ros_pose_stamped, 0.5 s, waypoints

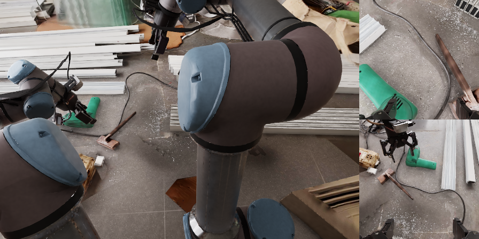R 645 -304 307, 16 37 -91, 91 -40 0, 87. L 686 -14 87, -3 -38 -93, -100 -7 6, 88. Camera 5 0 819, 51 -33 -79, -55 -84 0
right_pose: {position: {x: 0.6445, y: -0.3040, z: 0.3065}, orientation: {x: -0.820, y: -0.534, z: -0.173, w: 0.114}}
right_gripper: {position: 0.0875}
left_pose: {position: {x: 0.6863, y: -0.0140, z: 0.0871}, orientation: {x: 0.722, y: -0.665, z: 0.119, w: 0.152}}
left_gripper: {position: 0.0876}

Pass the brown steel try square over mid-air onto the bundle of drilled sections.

right_pose: {position: {x: 0.6447, y: -0.3041, z: 0.3067}, orientation: {x: -0.820, y: -0.534, z: -0.173, w: 0.114}}
right_gripper: {position: 0.0874}
left_pose: {position: {x: 0.5896, y: -0.0444, z: 0.0805}, orientation: {x: 0.822, y: -0.536, z: 0.158, w: 0.106}}
